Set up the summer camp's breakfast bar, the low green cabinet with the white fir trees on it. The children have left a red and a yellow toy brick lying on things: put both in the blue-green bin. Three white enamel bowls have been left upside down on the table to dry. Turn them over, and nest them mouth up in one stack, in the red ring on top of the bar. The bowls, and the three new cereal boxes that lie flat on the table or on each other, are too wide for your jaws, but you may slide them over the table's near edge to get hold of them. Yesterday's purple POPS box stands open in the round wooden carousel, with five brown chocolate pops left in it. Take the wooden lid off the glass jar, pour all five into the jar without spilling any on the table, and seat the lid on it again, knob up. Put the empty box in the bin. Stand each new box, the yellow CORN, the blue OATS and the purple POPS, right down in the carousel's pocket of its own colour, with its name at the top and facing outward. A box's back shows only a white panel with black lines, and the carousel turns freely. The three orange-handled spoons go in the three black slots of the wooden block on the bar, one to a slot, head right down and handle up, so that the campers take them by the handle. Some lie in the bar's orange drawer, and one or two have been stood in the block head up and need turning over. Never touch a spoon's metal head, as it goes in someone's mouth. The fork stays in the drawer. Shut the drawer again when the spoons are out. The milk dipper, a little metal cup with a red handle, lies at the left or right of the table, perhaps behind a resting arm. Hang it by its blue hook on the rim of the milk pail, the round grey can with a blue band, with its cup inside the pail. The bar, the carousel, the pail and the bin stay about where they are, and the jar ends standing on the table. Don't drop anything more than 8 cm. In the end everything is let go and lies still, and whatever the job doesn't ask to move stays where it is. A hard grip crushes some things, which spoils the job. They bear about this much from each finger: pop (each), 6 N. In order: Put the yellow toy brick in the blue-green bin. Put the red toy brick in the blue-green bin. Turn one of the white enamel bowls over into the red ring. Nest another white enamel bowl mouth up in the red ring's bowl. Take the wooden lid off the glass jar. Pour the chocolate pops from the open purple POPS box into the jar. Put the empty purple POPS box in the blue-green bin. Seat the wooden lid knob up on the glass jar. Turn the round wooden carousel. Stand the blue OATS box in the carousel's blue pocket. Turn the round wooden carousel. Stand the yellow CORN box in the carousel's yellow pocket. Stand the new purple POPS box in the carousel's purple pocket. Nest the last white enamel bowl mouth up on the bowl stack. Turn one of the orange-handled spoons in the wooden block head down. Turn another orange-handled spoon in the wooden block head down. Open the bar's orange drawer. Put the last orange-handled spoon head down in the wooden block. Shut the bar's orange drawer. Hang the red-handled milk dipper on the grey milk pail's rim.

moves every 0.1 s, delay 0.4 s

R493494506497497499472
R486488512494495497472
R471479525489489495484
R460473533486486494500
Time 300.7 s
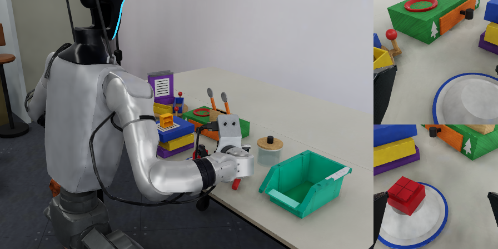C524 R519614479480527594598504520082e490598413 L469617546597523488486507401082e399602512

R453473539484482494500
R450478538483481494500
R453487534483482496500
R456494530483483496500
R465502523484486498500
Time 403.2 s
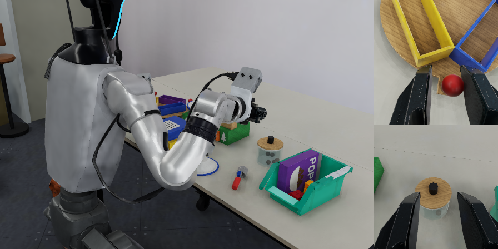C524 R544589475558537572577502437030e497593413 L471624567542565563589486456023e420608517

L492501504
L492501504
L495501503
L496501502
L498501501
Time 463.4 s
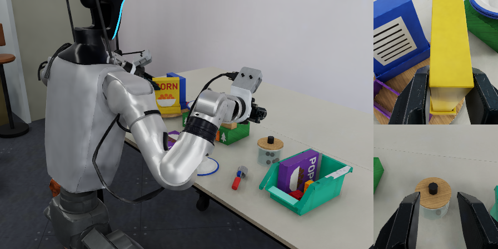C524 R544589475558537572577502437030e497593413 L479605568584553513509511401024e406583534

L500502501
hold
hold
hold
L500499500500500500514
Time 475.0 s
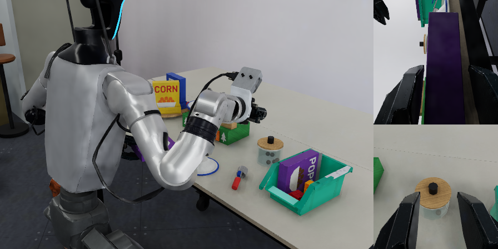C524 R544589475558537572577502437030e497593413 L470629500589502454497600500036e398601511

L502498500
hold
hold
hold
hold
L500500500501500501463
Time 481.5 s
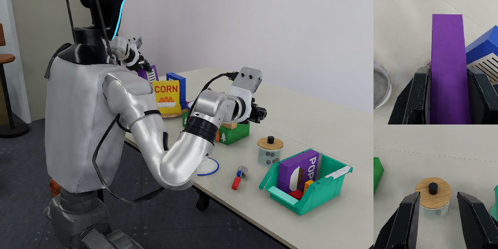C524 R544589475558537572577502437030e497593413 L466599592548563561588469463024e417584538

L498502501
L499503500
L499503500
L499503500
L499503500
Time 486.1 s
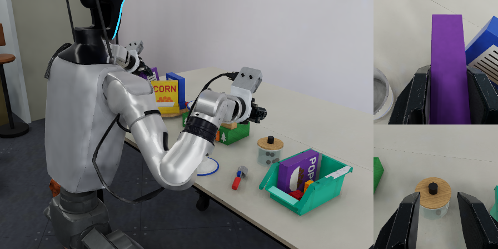C524 R544589475558537572577502437030e497593413 L468601591546557568588482456024e417589536

L507510494503501509490
L506513495502500506490
L504510496501501503490
L503506497
L503504497
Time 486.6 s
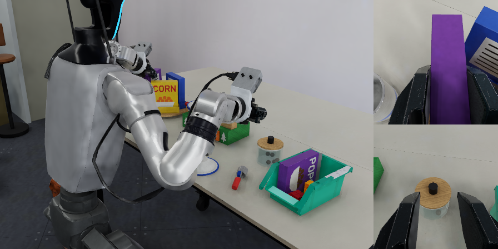C524 R544589475558537572577502437030e497593413 L471603590538558572589497455024e420589536

L502503497
L502503497
L502503497
L502503498
L502502498
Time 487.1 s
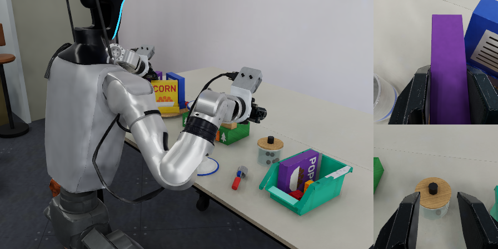C524 R544589475558537572577502437030e497593413 L471605590537558573589500455024e421590536

L502502498
L502501499
hold
hold
R494505502495495497490 L501500500500500500514
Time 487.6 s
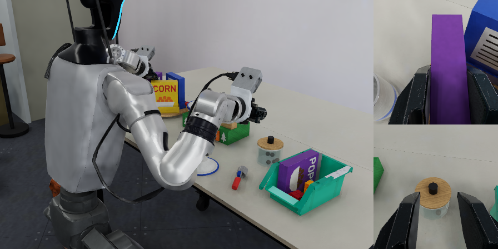C524 R544589475558537572577502437030e497593413 L471605589537558573589501454024e421590536

R488511503490490494490 L500500500500500500509
R479519506482481488494 L500500500500500500507
R473524510478475484500
R470526513476469481500 L496489492
R470527515476467480500 L493479485
R471526517476465480500 L491470477
R471527518477464481500 L490468475
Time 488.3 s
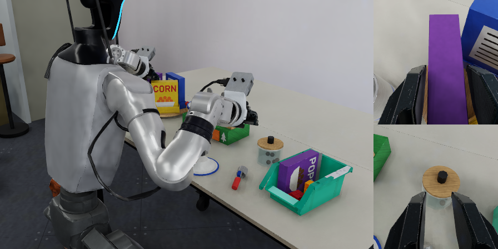C524 R537595477548546575587484454021e496589410 L472605589537558573589501454033e421590536

R472527519478464482500 L493478477502506497500
R473527519480464483500 L498488479504510495500
R476527518482466485500 L502497473507518492500
R477529515482468488500 L506498465510525489500
R483526511484475491500 L504494455511530489500
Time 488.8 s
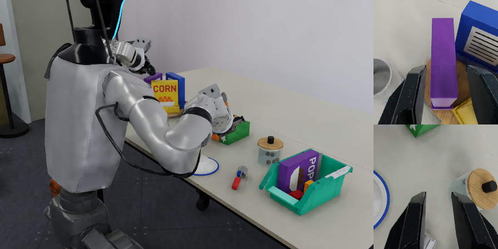C524 R524606484523563574586451515021e500578409 L469595581538557572588500453033e418591534

R486524506486480494500 L503485449511533489500
R492516501492489497500 L501482453507529492500e469498484
R498508499496495498500 L500485460504523495500e474493489
R500502499 L501489477502513497500
L502494488501506498500
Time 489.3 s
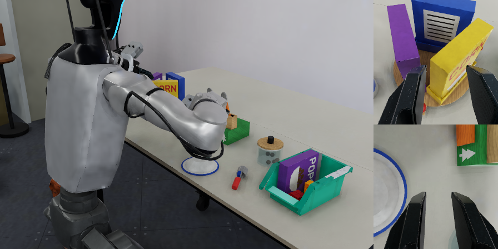C524 R515615493504576565557445562021e510574417 L470594562573542554561495421033e408596527

R501499501 L500499497
R501498501
R501498501
L499501499
L499501499
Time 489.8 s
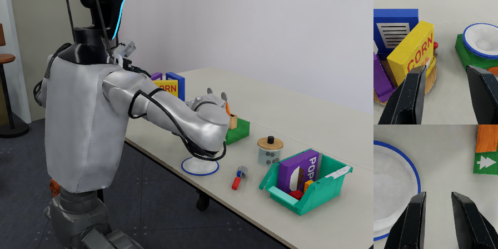C524 R515617492503578562555447564021e511575419 L471590554582537544548496413033e402595524

hold
hold
hold
hold
hold
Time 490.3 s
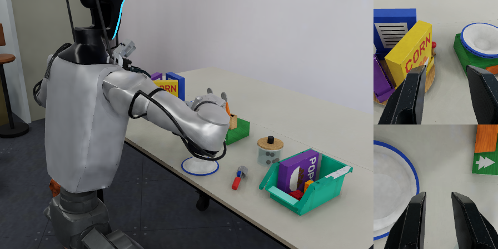C524 R515617492503578563555446564021e511576419 L471591554582538543548496412033e402595524

hold
R505511503499501500500
R509522506
R512531506498501501500
R513534504497501501500
R509522502
R504511500
R494504494
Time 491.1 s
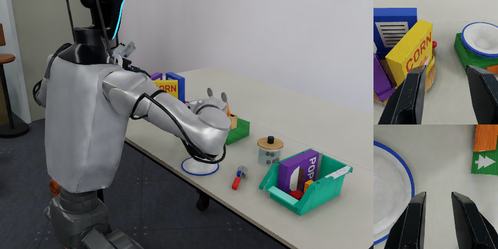C524 R517622494503578563555446564021e511578421 L471591554582538543548496412033e402595524

R488502491
R482501487
R482499488
R481499488
R483499489
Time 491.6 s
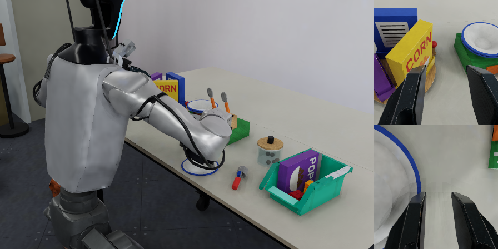C524 R518628493503579561556448565021e511581421 L471591554582538543548496412033e402595524

R488499494
R493500498
R497501500
R497501499
R499491501
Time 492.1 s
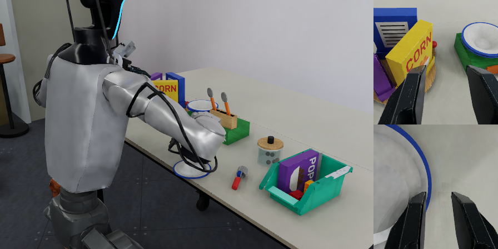C524 R512627488504579561555447565020e509579417 L471591554582538543548496412033e402595524

R501480503
R502475501
R501475498501499500500
R502486491505498495500
R504496487509496491500
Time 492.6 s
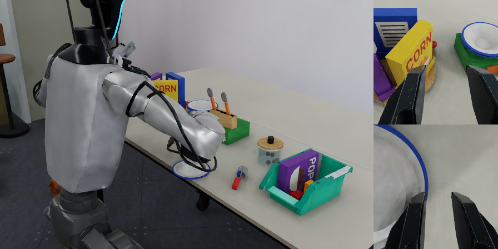C524 R512624489505579561555446565020e508576416 L471591554582538543548496412033e402595524

R504503483514493486500
R506503483517491483500
R500502481519490482500
R497500481520489482500
R486500475521488482500
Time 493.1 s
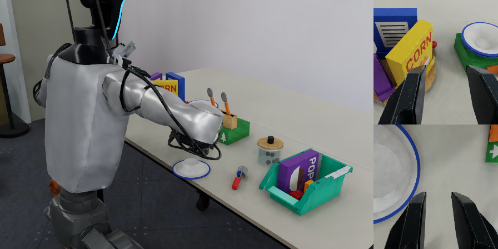C524 R514620483510574567548438562020e506567412 L471591554582538543548496412033e402595524

R478501471522488482500e484509485
R467508462524491484500e471526474
R463513458526494485500
R466517462520497489500
R468520466513498494500
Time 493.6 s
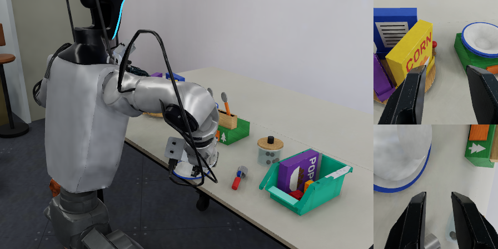C524 R512622472516548586520413545020e500563408 L471591554582538543548496412033e402595524

R478515478505498499500
R485510487
R490506493498499503500
R492504495499500503500
R493504496499500503500
